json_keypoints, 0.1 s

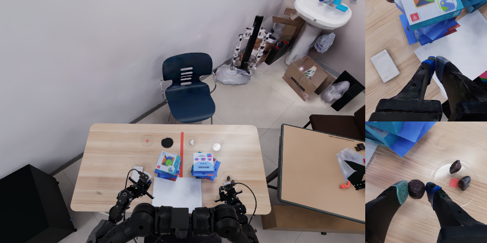R 220 -229 63, 71 26 -65, 34 -94 0, 24. L 211 181 209, 56 -43 -71, -60 -80 1, 0. Camera -87 3 1370, 50 1 -86, 1 -100 0
{"right": {"points": [133.9, -260.3, 141.3, 212.1, -208.3, 63.5, 227.2, -249.3, 63.5]}, "left": {"points": [144.3, 232.3, 294.5, 205.4, 172.9, 209.4, 217.5, 188.8, 209.3]}}

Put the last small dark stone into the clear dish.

{"right": {"points": [153.0, -299.1, 128.1, 236.3, -263.8, 48.2, 243.0, -288.6, 48.3]}, "left": {"points": [144.2, 232.3, 294.3, 205.2, 172.8, 209.2, 217.3, 188.8, 209.1]}}
